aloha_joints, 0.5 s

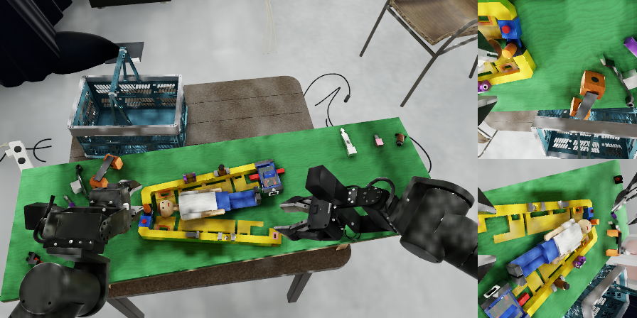R joints -26 -53 47 -112 -39 35 25, 444 -111 218, 33 70 -63, 91 -42 1, 45. L joints -18 41 -34 -113 137 -27 60, 528 191 251, 61 -25 -75, 76 -11 65, 38. Camera 143 37 937, 54 -9 -84, -17 -99 0
[-0.319, 0.709, -0.592, -1.976, 2.394, -0.477, 1.040, 0.36, -0.455, -0.930, 0.815, -1.947, -0.688, 0.613, 0.436, 0.42]

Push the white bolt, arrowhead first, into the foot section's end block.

[-0.190, 0.805, -0.806, -2.037, 1.904, -0.415, 0.621, 0.45, -0.356, -0.978, 0.704, -1.942, -0.801, 0.600, 0.256, 0.49]
